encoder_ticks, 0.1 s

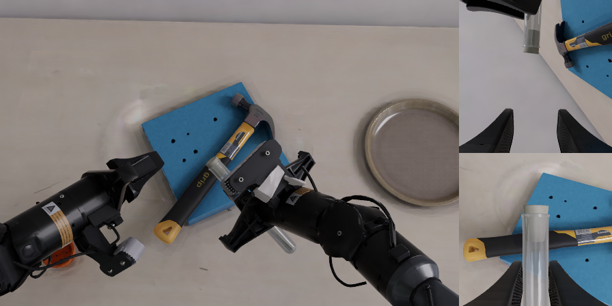R joints 24 95 -57 44 19 -54, 344 -33 158, 46 55 -70, 75 -66 -2, 19. L joints -19 86 -41 65 -28 59, 348 89 215, 65 -65 -40, -1 52 -86, 35. Camera 86 -24 886, 39 1 -92, 1 -100 0
2321,3127,1403,2547,2260,1436,19,1828,3022,1585,2786,1734,2716,35

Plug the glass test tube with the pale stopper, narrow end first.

2225,3207,1317,2441,2320,1553,8,1857,2965,1602,2827,1780,2653,35
